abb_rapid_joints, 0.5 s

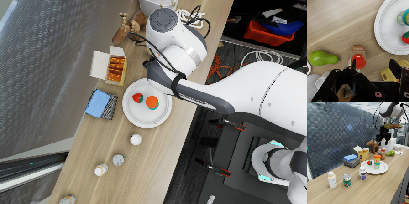R joints -8 16 -10 -109 3 127 5, 594 -182 159, 2 0 -100, 41 91 1, 71. Camera 502 80 1040, 6 -12 -99, -93 -38 -1
MoveAbsJ [-7.7,15.6,-10.0,-109.2,3.4,127.0,4.6], vmax, fine, tool0;
g_MoveTo 71.4;

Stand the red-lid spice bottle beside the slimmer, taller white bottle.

MoveAbsJ [-9.9,21.1,-10.3,-103.1,3.9,125.0,0.9], vmax, fine, tool0;
g_MoveTo 70.7;
